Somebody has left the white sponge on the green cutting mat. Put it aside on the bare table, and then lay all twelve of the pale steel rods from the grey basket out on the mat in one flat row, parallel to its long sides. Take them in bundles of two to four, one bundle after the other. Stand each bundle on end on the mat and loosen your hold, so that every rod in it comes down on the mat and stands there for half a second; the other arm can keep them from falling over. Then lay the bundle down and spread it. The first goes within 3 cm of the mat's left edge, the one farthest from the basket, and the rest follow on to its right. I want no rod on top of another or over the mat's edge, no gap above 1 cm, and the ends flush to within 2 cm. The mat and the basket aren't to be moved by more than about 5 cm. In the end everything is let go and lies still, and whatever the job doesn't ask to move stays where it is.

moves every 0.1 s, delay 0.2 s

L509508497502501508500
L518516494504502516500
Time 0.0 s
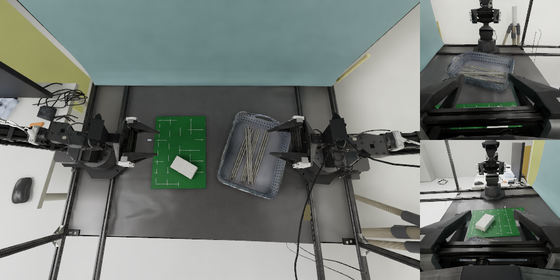C573 R544628288400500503503503600065 L458635289600505499499497400065

L524519492506504520500
L524518490506505521500
L523518489507506521500
L521518489507506520500
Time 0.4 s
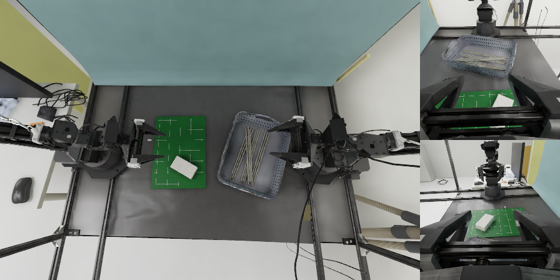C573 R544628288400500503503503600065 L464644288596529497497501400065

L519519489507506520500
L517518489507507520500
L516518489507507520500
L514519490507507520500
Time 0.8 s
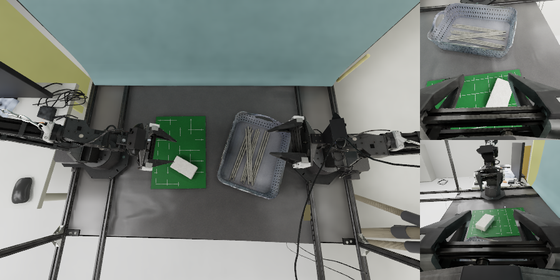C573 R544628288400500503503503600065 L470654285584554495489507401065

L512519489506507519500
L511518490507508519500
L509518490506508519500
L507518490506508520500
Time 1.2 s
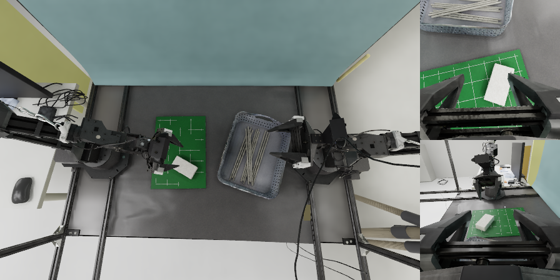C573 R544628288400500503503503600065 L473664282565575494480509402065

L505517490506508520500
L505516490506508519500
L503516491505508519500
L502515492505509519500
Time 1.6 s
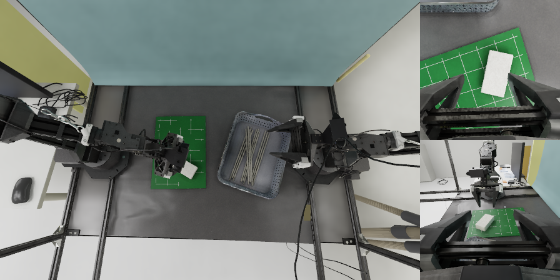C573 R544628288400500503503503600065 L474673280542591495470508405065

L502506494503506512500
L502503494503506510500
L502503494503506510500
L502503494503506510500
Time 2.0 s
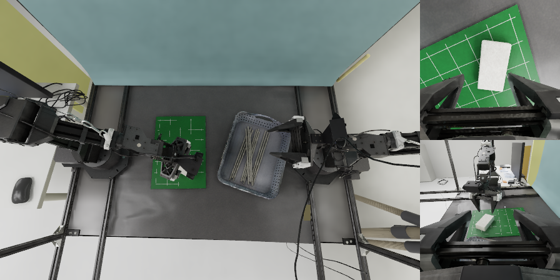C573 R544628288400500503503503600065 L473680279521598497462505407065

L502500494502505506500
L502497495501504504500
L502497495501504504500
L501498495501504506500
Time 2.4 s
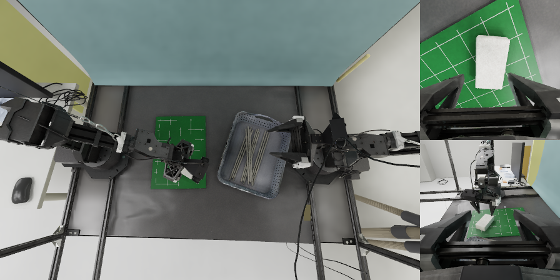C573 R544628288400500503503503600065 L473684278507600499458502409065

L501499495502505506500
L502498495502505506500
L502496495501504503500
L503493495
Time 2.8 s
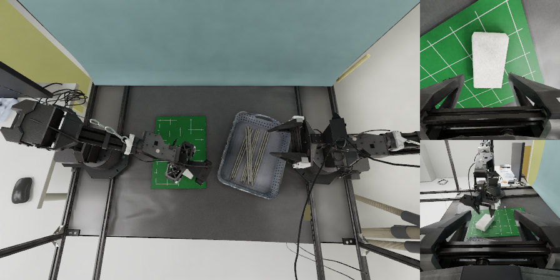C573 R544628288400500503503503600065 L472686278498600501455500411065

L504491496499502498500
L504491496499502497500
L504490497500502497500
L504490497500502497500
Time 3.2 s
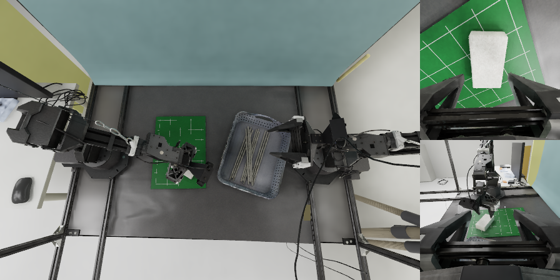C573 R544628288400500503503503600065 L471687278496600501454499411065

L504491496499502497500
L502492497
L502494499
L501496500
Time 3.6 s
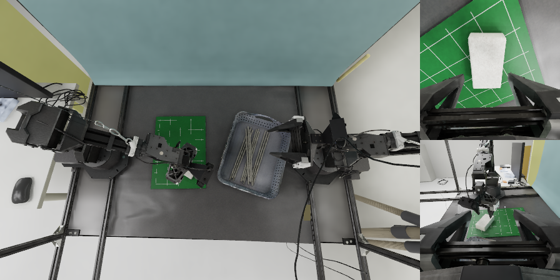C573 R544628288400500503503503600065 L472685277497600501453499412065

L501498500
hold
hold
hold
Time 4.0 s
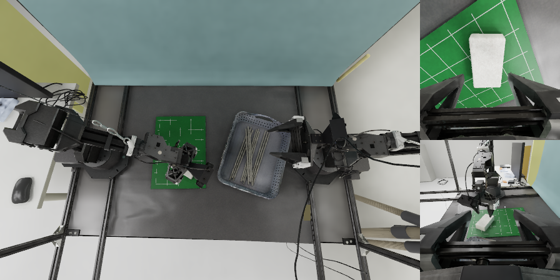C573 R544628288400500503503503600065 L473685277498600500453499412065

R495507503494501494500 L499506499
R489515505489502488500 L498511499501501500500
R486518507486503484500 L496516499501502501500
R486516509485505484500 L494521499501503502500
R487516511485506484500 L494522500501502503500
R488516511484507485500 L493521501501501504500
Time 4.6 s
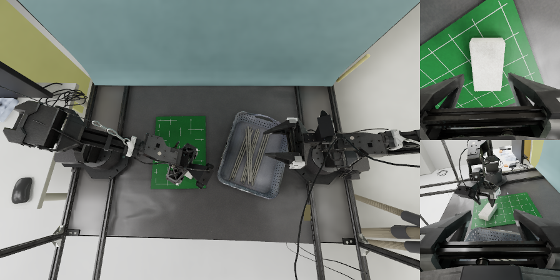C573 R541636289402518504507517598065 L474686276502600500451501413065

R490517511484508485500 L493522501501500504500
R491516510485508485500 L493524501500500504500
R492515511486509485500 L493525501500500503500
R494514511487510485500 L493525502501500503500
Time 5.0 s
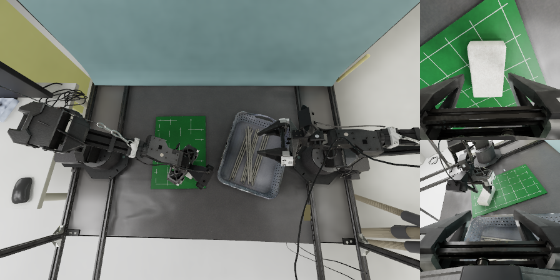C573 R538644292408539506520533592065 L474691276501600500450501413065

R495514511487510485500 L493521502501500503500
R496514511488510486500 L492518502501500504500
R498514511488511486500 L492513502501500504478
R499513511488512486500 L492511502501500504478
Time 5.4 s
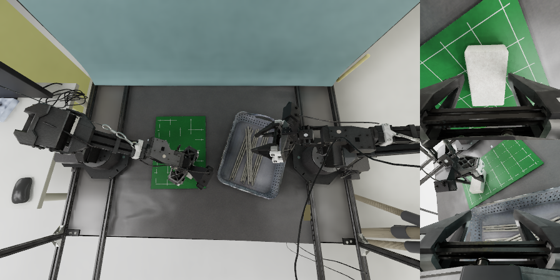C573 R537651294419558507537542583065 L474695276502600500450501413065

R499512511489512486500 L492510502501500504487
R500511511489513486500 L492510502501500503500
R502511511489513486500 L492501502501500503500
R502511510490513486500 L494489501
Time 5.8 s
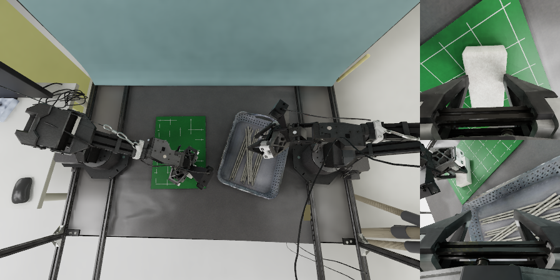C573 R537659297433574508557544569065 L474696276501600500450501413048

R503509510491514487500 L495478490500493502506
R503507509491513488500 L499468479500486500500
R502503508494510492500 L502470478500487499500
R502503508495510492500 L503479471500487498500
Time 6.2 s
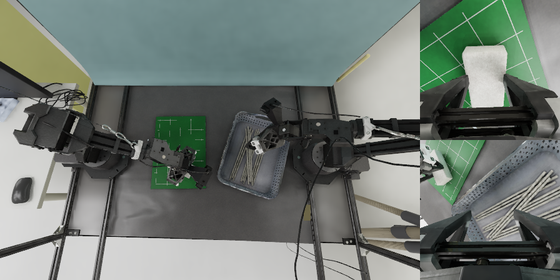C573 R539664298450586507575539553065 L471692274496600501457500409048

R503503508495511491500 L503486465499485498500
R503503508495510492500 L503489466499487498500
R504502508495510492500 L502492463500487498500
R505503508495511491500 L502495462500484499500
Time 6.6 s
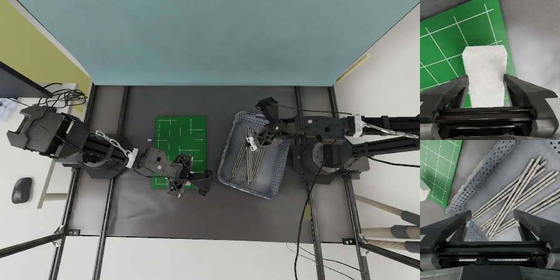C573 R541668300462592506585533541065 L471687264497600501473500404048

R504501507496511492500 L502497465500486499500
R504501507496511491500 L501504465500486500500
R505501508496512490500 L502508465500485499500
R505501508497511491500 L502509469500486500500
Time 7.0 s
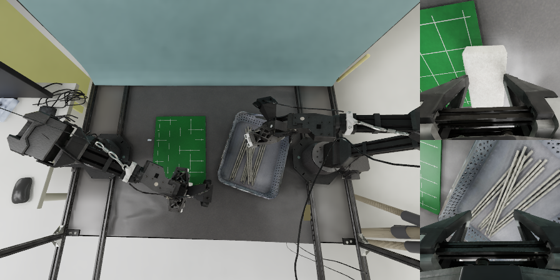C573 R543670301474597504593524528065 L471686252498600501492501400048

R504499507498509493500 L502513479500493499500
R503498506498508495500 L504516489
R502497506499507496500 L504518494
R502497506499506496500 L502517498
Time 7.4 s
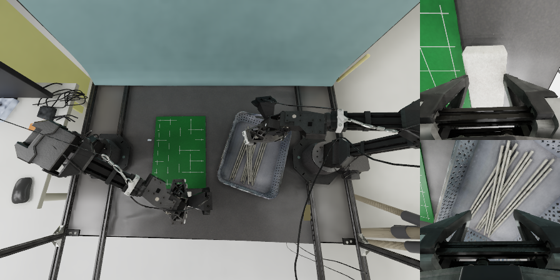C573 R545672302486599502598514517065 L471691243498600501502501400048

R501496506499505497500 L500514499
R501496506500505498500 L498513499
R501496505500505499500 L498511499
R500495504500503500500 L498508500
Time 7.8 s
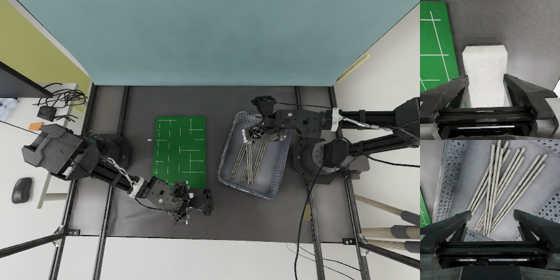C573 R546673302492600501599508511065 L472696242499600501503501400048

R501496506500506497500 L498504500
R504498506499509493500 L498503500
R506499507498511491500 L498503500
R504497506499507495500 L498503501
